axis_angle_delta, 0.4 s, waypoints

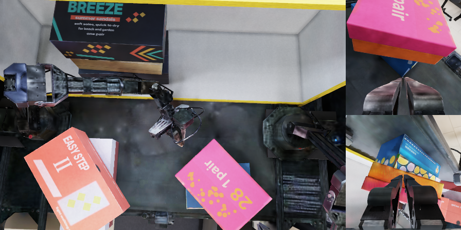R -317 -316 122, 70 47 -55, -68 66 -30, 0. L -63 -57 130, -69 -44 -57, -67 68 29, 0. Camera -147 -29 989, 20 1 -98, 4 -100 0

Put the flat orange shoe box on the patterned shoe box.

right position: -0.1 0.7 -0.8; rotation: 0.68 -0.28 -0.68 1.5
left position: -1.4 -0.8 -1.0; rotation: 0.35 0.55 -0.76 0.8
